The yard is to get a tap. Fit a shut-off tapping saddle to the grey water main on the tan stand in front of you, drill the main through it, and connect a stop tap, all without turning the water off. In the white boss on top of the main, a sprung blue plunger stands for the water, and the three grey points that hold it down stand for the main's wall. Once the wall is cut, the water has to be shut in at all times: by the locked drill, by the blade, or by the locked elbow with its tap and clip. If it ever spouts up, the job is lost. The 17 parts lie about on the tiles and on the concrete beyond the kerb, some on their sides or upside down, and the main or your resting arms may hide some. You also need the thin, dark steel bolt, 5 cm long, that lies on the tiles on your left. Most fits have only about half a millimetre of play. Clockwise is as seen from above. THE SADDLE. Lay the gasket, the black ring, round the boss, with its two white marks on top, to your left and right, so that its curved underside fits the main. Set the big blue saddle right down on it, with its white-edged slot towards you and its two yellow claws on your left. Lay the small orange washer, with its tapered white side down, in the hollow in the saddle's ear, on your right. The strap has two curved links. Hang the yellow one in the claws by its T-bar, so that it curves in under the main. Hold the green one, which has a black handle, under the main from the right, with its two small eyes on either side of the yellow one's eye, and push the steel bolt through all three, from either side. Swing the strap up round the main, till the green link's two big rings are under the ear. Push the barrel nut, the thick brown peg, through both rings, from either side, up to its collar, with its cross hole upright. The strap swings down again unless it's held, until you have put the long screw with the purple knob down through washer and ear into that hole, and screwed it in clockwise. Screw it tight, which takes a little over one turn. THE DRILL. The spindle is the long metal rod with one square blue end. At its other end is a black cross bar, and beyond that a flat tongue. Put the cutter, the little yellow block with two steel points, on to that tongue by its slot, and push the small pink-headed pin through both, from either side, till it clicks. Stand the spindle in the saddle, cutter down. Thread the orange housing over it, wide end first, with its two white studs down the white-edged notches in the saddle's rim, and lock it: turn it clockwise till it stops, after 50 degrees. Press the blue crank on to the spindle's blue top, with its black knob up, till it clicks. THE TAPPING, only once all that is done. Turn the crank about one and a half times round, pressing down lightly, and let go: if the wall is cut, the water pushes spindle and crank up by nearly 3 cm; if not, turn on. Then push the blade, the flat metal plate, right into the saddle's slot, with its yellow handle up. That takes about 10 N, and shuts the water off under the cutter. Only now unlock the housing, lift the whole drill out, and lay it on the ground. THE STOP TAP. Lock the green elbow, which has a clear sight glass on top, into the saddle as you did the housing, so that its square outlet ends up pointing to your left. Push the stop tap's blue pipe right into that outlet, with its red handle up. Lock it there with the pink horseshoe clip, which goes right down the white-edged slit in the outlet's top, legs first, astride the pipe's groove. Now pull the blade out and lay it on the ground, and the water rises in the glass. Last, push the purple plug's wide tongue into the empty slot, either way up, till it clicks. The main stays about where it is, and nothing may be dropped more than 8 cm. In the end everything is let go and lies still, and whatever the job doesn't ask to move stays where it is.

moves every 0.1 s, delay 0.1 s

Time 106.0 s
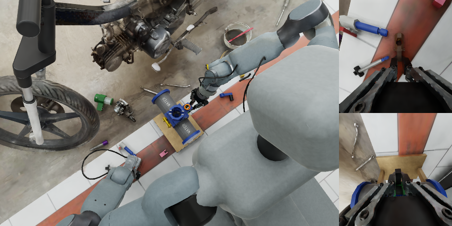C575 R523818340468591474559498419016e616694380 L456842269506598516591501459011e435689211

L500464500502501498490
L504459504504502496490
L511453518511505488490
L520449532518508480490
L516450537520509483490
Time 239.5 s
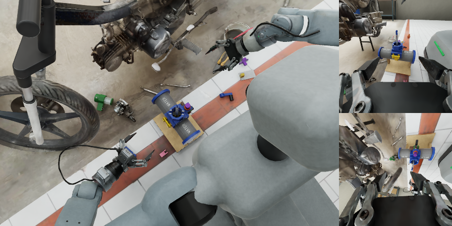C575 R538738365432573494537528411071e673659346 L476771296563533570575498434101e434666200

R560517517495527500500e525487428
R559523517496525500500e515477442
R560527515496523499500
R559532513496520499500
R557535513496519499500
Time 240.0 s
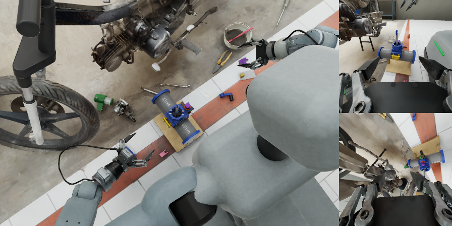C575 R567748375434572520493521403071e684654314 L476771296563533570575498434101e434666200

R557539514496518499500e499480491
R556540513496516500500e498480503
R558543511496515499500
R558543512497515499500
R554544512497513499500
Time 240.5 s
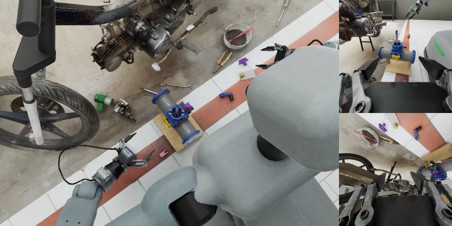C575 R594766383442573535465516408071e684648310 L476771296563533570575498434101e434666200

R553545512497512500500e496499530
R552545513498511501500e494500538
R555548509497510499500
R556549510497509500500
R553547512498509501500
